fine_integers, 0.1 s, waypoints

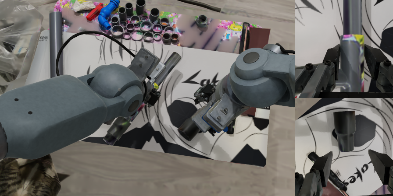R 434 -160 93, 15 13 -98, 81 56 20, 57. L 531 -47 56, 30 -29 -91, -76 -65 -4, 33. Camera 171 41 1043, 32 -7 -94, -22 -97 0
43377,-16031,9329,14139,27055,2946,5675,53091,-4699,5594,26653,-12501,5992,3283

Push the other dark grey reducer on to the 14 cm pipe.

43173,-16074,8560,14112,27081,2512,5682,53068,-4727,5579,26665,-12598,6062,0
